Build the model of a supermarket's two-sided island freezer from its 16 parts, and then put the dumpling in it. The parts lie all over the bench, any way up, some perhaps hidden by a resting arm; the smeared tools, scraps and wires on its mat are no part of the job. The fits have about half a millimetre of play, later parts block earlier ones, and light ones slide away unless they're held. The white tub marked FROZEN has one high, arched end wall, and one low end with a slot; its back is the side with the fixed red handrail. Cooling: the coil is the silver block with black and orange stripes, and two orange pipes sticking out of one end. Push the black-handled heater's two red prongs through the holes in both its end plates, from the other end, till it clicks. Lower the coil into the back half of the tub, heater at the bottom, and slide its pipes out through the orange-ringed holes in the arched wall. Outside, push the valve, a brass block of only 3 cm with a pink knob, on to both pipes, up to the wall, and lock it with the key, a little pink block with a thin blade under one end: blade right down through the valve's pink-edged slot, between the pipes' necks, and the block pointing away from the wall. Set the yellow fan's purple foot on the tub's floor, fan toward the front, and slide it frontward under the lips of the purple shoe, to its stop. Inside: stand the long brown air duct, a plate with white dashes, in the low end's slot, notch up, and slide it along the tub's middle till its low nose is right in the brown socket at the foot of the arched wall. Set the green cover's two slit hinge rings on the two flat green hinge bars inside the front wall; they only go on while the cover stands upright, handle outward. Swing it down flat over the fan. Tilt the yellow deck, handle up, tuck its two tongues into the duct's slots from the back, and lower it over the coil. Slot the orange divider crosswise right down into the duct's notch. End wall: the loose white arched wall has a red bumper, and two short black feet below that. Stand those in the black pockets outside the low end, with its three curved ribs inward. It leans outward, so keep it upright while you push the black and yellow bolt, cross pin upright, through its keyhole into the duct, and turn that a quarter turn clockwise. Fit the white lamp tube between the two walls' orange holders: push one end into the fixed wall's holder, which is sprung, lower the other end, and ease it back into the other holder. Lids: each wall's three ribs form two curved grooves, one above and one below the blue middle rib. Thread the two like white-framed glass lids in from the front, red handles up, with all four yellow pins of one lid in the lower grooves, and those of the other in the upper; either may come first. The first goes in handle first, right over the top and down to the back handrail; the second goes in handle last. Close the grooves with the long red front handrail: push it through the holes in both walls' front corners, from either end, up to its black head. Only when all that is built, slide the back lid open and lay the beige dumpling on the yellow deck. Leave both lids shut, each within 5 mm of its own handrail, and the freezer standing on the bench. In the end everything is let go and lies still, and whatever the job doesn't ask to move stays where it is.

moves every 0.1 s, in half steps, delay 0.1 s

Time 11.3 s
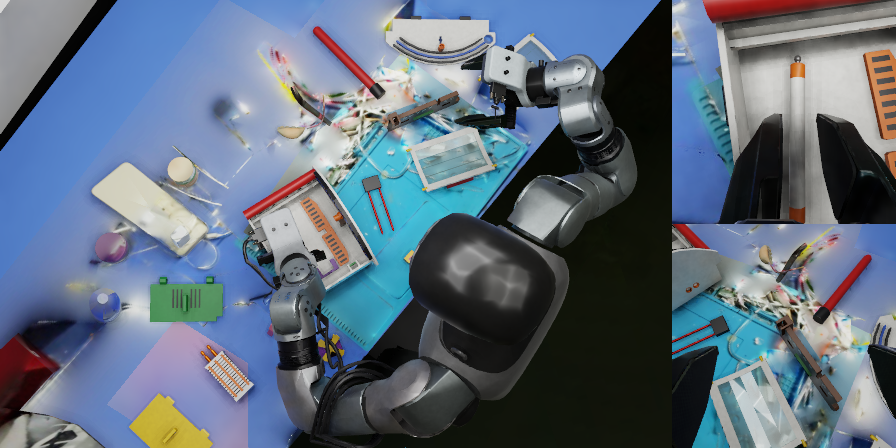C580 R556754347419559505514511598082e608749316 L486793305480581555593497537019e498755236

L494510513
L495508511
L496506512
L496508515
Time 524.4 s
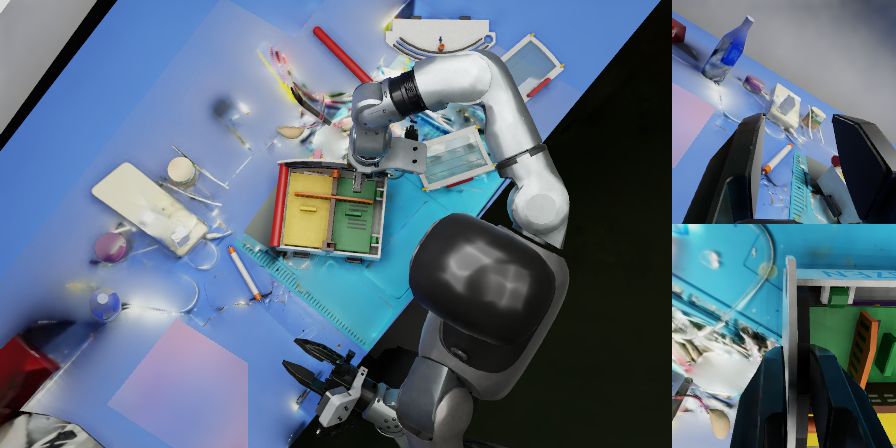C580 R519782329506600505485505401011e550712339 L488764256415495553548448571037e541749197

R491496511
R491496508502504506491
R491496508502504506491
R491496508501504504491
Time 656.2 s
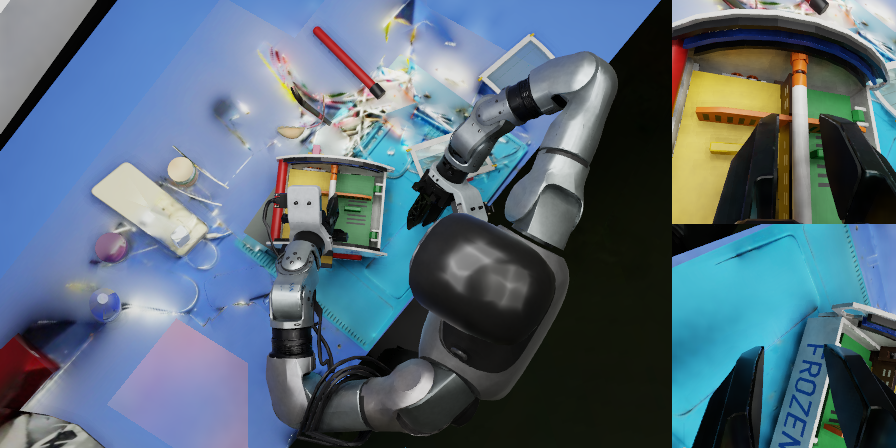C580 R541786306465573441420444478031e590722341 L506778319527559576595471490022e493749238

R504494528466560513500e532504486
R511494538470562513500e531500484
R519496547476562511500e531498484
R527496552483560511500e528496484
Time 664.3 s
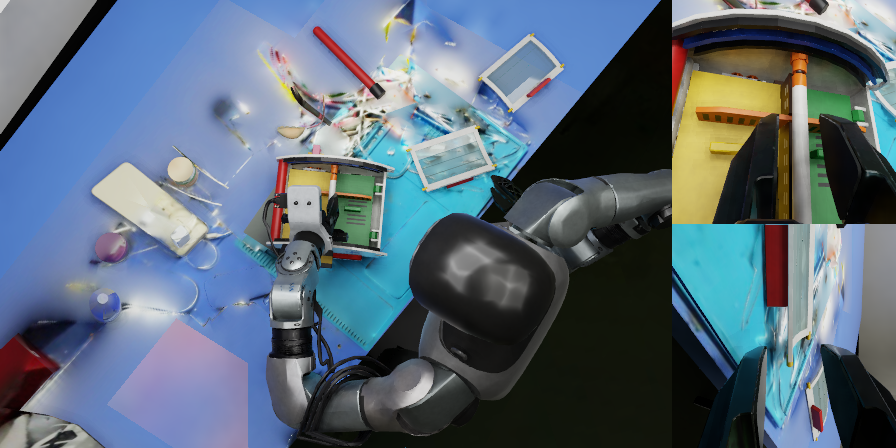C580 R576795324448549570488415551028e619738306 L506778319527559576595471490022e493749238

R492498510
R495502511
R495506511
R494506513
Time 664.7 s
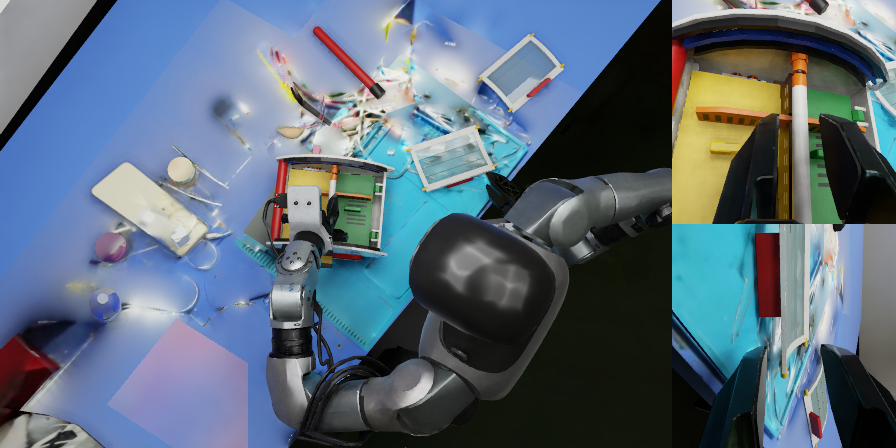C580 R574795325448549570489415551028e618738306 L506778319527559576595471490022e493749238

R496508512
R498506511
R499506510
R500504507
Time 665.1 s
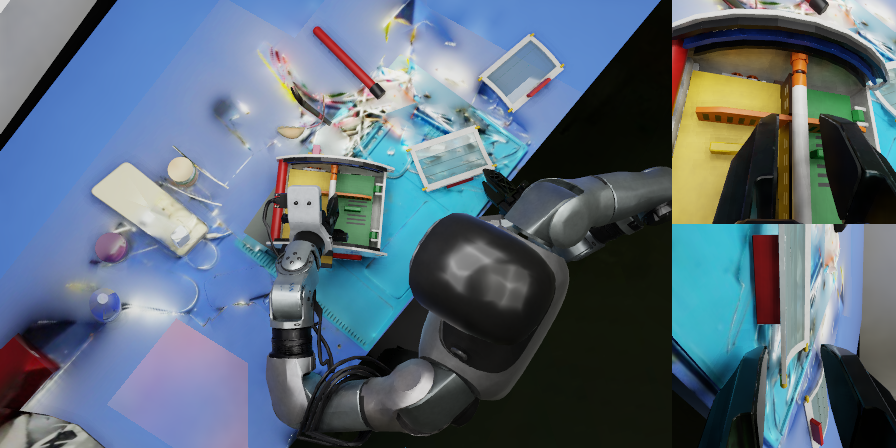C580 R573796326448549570489415551028e618739307 L506778319527559576595471490022e493749238

R498506508
R497506509
R497506509
R497504509
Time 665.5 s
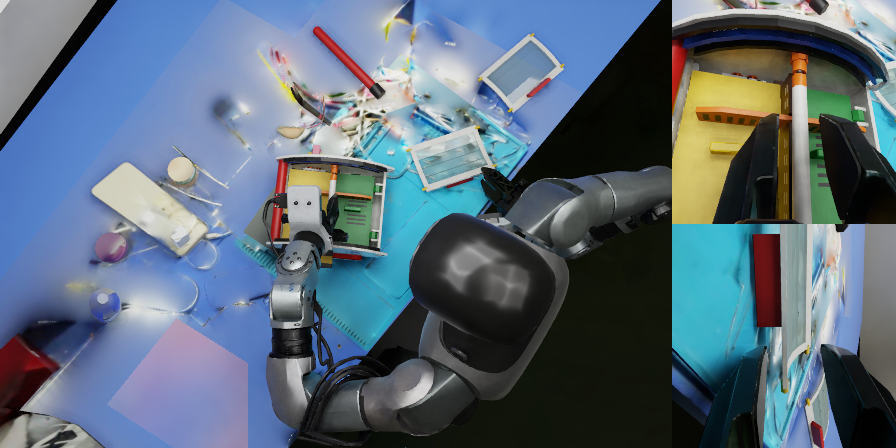C580 R573796327448549570488415551028e617740307 L506778319527559576595471490022e493749238

R498506511
R498506511
R498506511
R497504509
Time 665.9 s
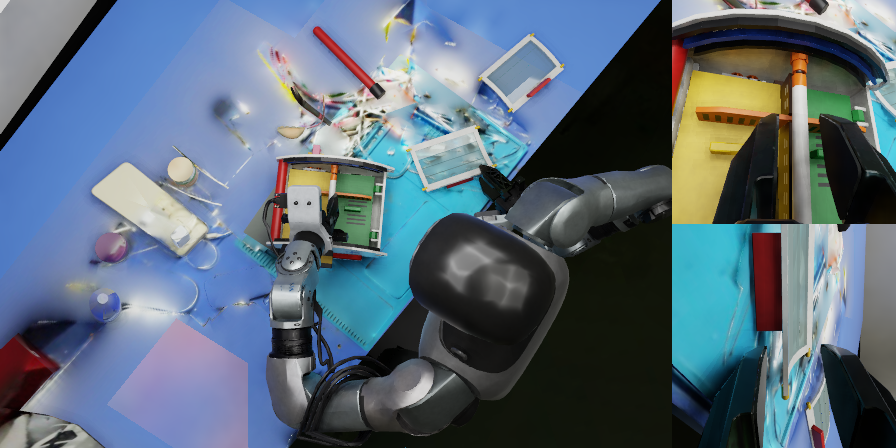C580 R572797329448549570488415551028e617740308 L506778319527559576595471490022e493749238

R497502507
R499502506
R501502504
R501500504
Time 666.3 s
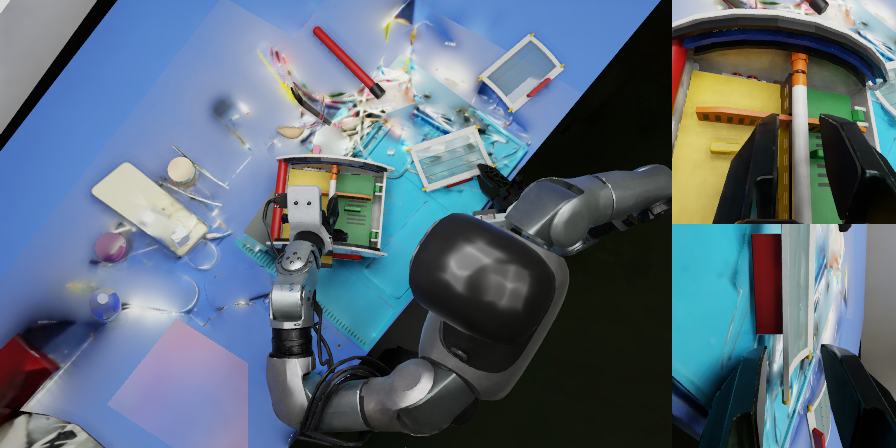C580 R572797329448549570488415551028e617741308 L506778319527559576595471490022e493749238

R501500504
R501500504
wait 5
R498500501501500502472
R498500501501500502472
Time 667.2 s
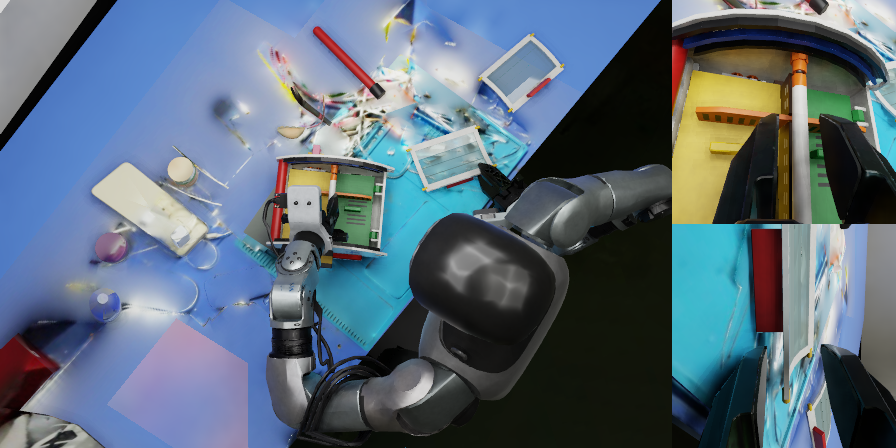C580 R572797329448549570488415551028e617741308 L506778319527559576595471490022e493749238

R500500500502500499487
hold
hold
hold
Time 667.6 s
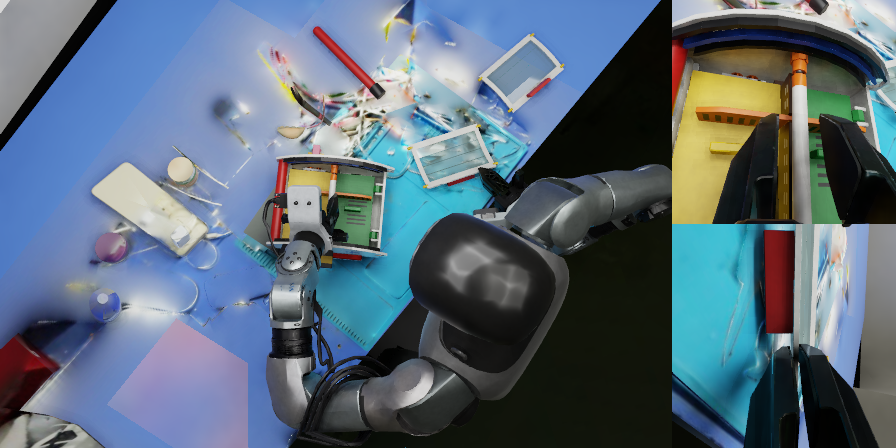C580 R572798330449550570488415551003e617741308 L506778319527559576595471490022e493749238

R499488496
R503478491
R506470487
R505468489
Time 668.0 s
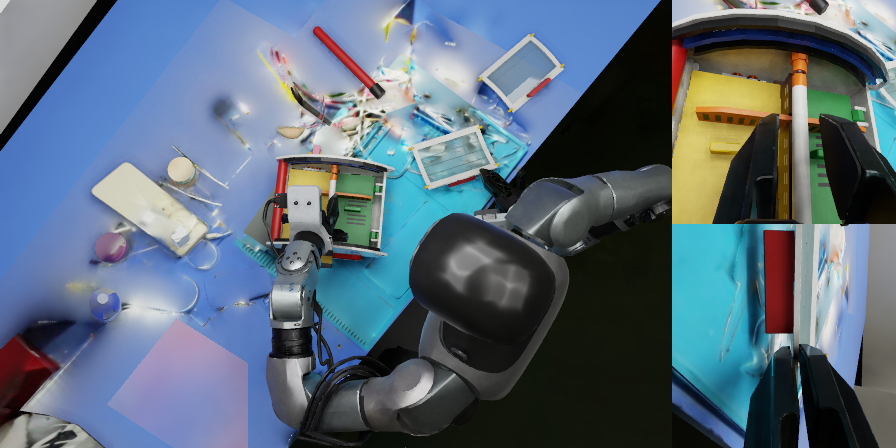C580 R573797329450550570488415552003e617740308 L506778319527559576595471490022e493749238

R501478494
R499488498
R500494500
R500494500
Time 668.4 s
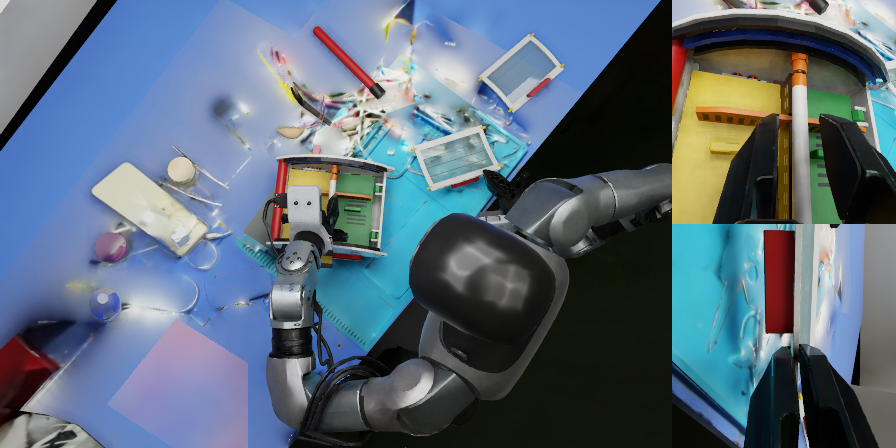C580 R573793328449550570488415552003e618738308 L506778319527559576595471490022e493749238

R500494500
R500496500
R500496500
R502496499
